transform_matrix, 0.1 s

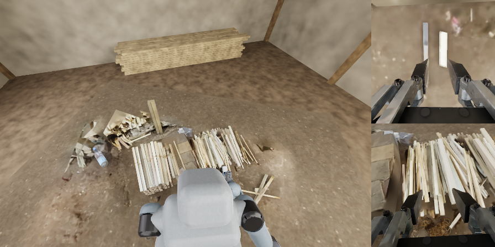R 402 -255 232, 80 6 -60, 7 -100 -2, 49. L 270 20 77, 24 8 -97, 29 -96 -1, 28. Camera -67 44 1472, 63 -2 -78, -7 -100 -3
right matrix: 0.597 0.067 0.799 0.402 0.025 -0.998 0.064 -0.255 0.802 -0.018 -0.597 0.232; gripper: 0.049
left matrix: 0.925 0.293 0.243 0.270 0.281 -0.956 0.083 0.020 0.256 -0.008 -0.967 0.077; gripper: 0.028

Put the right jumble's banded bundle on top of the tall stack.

right matrix: 0.620 0.023 0.785 0.388 0.010 -1.000 0.022 -0.284 0.785 -0.006 -0.620 0.224; gripper: 0.048
left matrix: 0.924 0.293 0.246 0.249 0.282 -0.956 0.078 0.038 0.258 -0.002 -0.966 0.095; gripper: 0.030
